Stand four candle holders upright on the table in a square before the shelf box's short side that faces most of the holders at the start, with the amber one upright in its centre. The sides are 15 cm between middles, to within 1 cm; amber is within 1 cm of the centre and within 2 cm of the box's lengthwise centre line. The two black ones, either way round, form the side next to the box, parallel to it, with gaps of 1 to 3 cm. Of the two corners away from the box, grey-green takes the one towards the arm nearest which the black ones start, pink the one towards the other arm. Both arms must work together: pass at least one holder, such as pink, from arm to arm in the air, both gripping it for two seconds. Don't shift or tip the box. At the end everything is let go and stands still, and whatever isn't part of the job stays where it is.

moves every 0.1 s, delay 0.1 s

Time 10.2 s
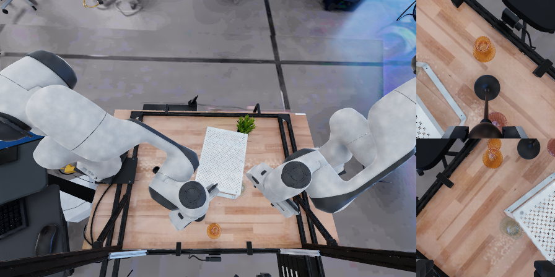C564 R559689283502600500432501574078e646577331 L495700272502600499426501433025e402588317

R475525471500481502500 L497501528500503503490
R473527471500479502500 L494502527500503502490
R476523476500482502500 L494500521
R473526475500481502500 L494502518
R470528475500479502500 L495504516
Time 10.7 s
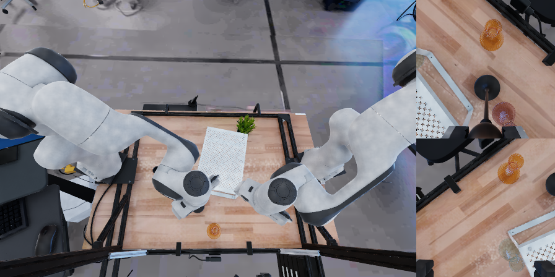C564 R552697274503600500418502557078e633578324 L494703281500600501426500433025e403588319

R473523479500482503500 L496502513
R470525478500481503500 L497504510
R467527477500479503500 L498505508
R471523480500482502500 L499504506
R467526479500481502490 L500504506
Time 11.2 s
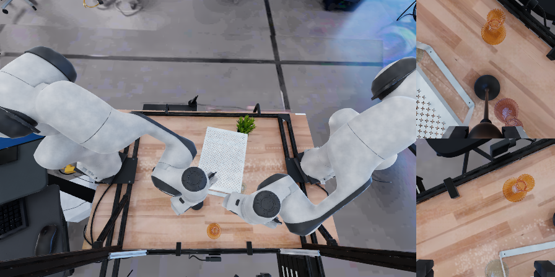C564 R543705268502600500407502536078e620583317 L493706284500600501426501433025e403587319

R463528480500480502490 L501505505
R464526481499481503500 L502505505
R461528481499482503500 L502505504
R459530481499482502500 L503504504
R458530481499482502500 L503504504
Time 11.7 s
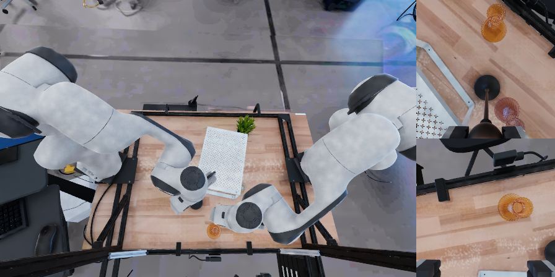C564 R532713262502600501401502515067e608589311 L492708285500600501425501433025e403588319

R466524484499487502500 L503502504
R469522485499490502500 L503501504
R473519486499491502500 L503500503
R476517487499492502500 L503500503
R478515488499493502500 L503500503
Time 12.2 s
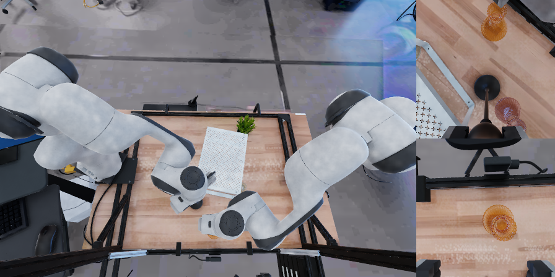C564 R522722258502600501400502501067e598598307 L492709286500600501425501434025e404588319

R481514490499494502500 L503500502
R484511492499495501500 L502500501
R488510493499497501500
R491510495
R494510495
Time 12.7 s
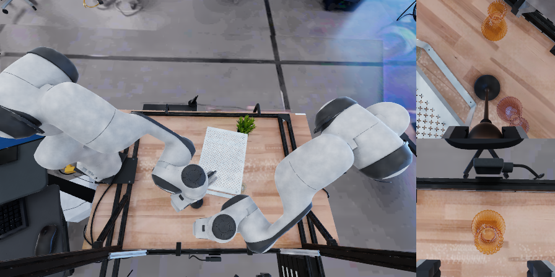C564 R517726255502600501400502497067e594602305 L492709287500600500424500435025e404588320

R495510496
R495510496
R495507496499498502500
R496504496499498502500
R496502496499498502500
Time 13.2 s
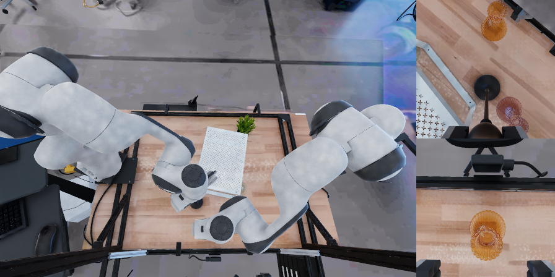C564 R516729255503600501400503496067e592605304 L492709287500600500424500435025e404588320

R496501496498498502500
R496501496498498502500
R497501497498498502500
R497501497
R498501498
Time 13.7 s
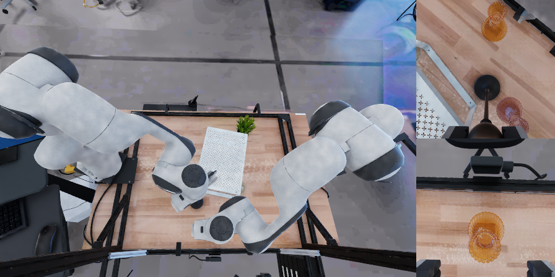C564 R516729255502600501400502495067e591605304 L493709287500600500424500435025e404588319

hold
hold
hold
hold
hold
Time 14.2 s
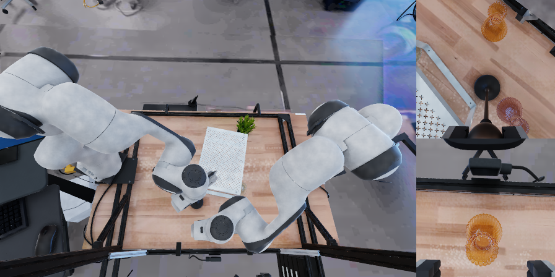C564 R515729254501600499400501494067e591605305 L493709287500600500424500435025e404588319

hold
R501507500 L500500499500499501537
R502515499 L500500499500499501537
R503524498 L499500500500500501529
R503530498 L499500500500500501507
R503529497 L498494500
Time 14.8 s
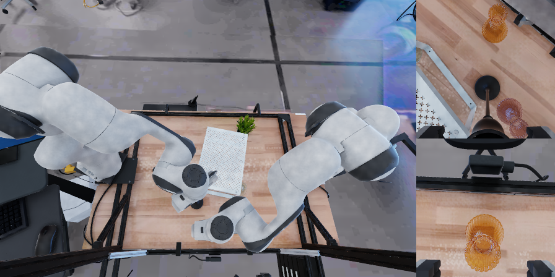C564 R516733254501600499400501494067e589607304 L493709286500600499424500435063e404588319

R501525497 L498488500
R499517497 L497484502
R498511497 L495481504
R497506497501502501493 L489481509
R498503498501502501493 L485483513
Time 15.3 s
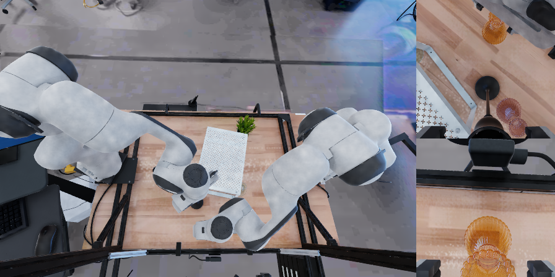C564 R517741254502600499400501493064e586611303 L494707286500600499424500434061e403588320

R498502498502502501493 L476489524501505501500
R499502498 L467495535502509501500
R499501498 L464499539502511501500
R499501499501502501496 L459502540503515501500
R499501499501502501494 L455503538504519501500
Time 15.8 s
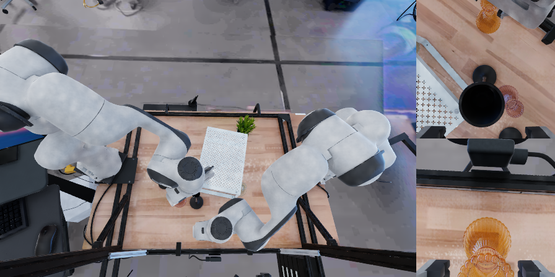C564 R516742254501600499400501493051e586612302 L487705292498600500420498440061e397586323

R499501499 L462502530504517500500
R499502499 L459503522504518499500
R499502500501501501495 L456505516504521499500
R499501500501501500485 L451506507504524499500
R499500501501500500489 L448507498504525498500
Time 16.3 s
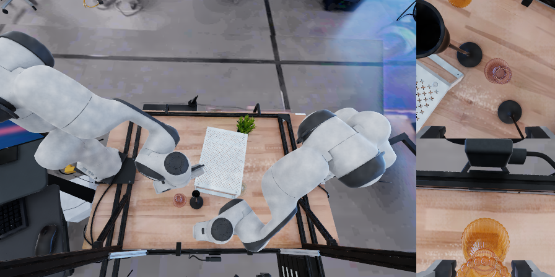C564 R516742253501600500400501495040e586612302 L474708299494600505409497459061e390584326

R499500501500500500494 L450508490504524497500
R500500501500500500494 L452509487504522497500
R500490501500500500494 L460509490503518497500
R500480501500500500504 L469509493502515497500
R498470505 L478509498501511497500
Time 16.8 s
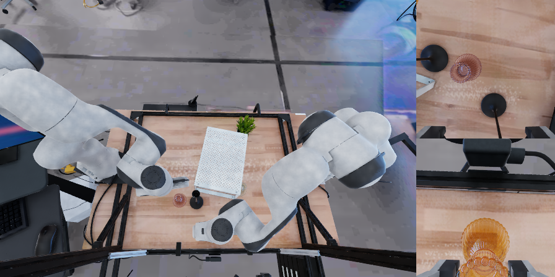C564 R516742253500600500400500495038e587612302 L458712294495599511401497484061e383583327

R497461509 L485508501501508497500
R495461518501500499490 L490508503501506497500
R494465526 L493508504500505497500
R494477531 L495509504500504497500
R495488532500498497490 L496510503500504497500
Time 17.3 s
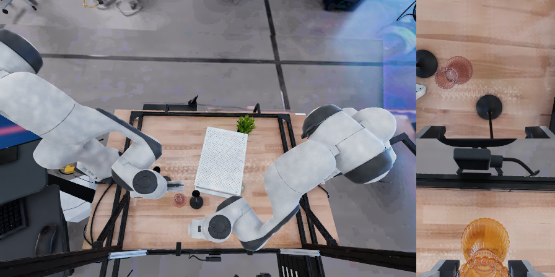C564 R511733256498600500400498497037e588609304 L455715293496599512400498491061e382583326

R499500528500497497490 L497509503501503498500
R502507521500497497490 L497508503501503498500
R505508513500497497490 L497507503500502498500
R505510507500497498490 L498505503
R505510504499497498490 L498504503
